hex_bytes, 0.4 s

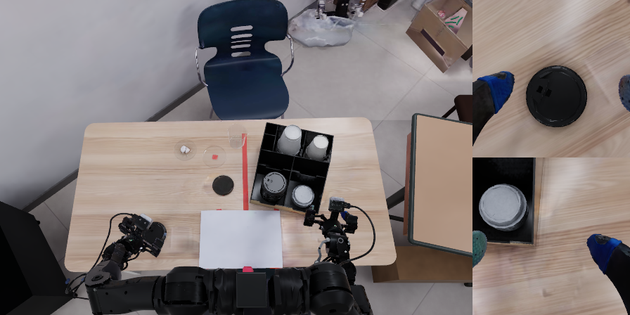R 311 1158 285, 10 72 69, 99 0 -15, 94. L -289 1207 235, 35 74 57, 85 1 -53, 93. Camera 1293, 0 92 38, 100 0 0

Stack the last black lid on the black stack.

8008008008008008000006547BD8F18207E07CA00C
